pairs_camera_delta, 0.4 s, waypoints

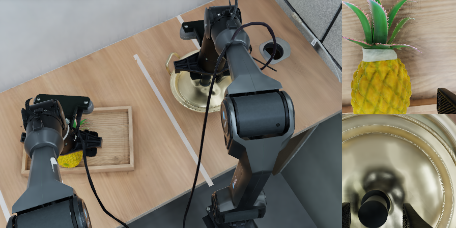R 85 -85 1006, -5 40 92, 99 -13 11, 46. L -228 77 959, -3 32 95, 100 5 1, 92. Camera 979, 0 -42 -91

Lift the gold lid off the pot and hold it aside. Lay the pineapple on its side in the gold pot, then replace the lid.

R: position x=-2 y=-2 z=+9 rotation rx=+0.4 ry=-0.9 rz=-0.2 grip=-39 | L: position x=-3 y=+12 z=+27 rotation rx=+1.0 ry=-0.4 rz=+0.3 grip=-21
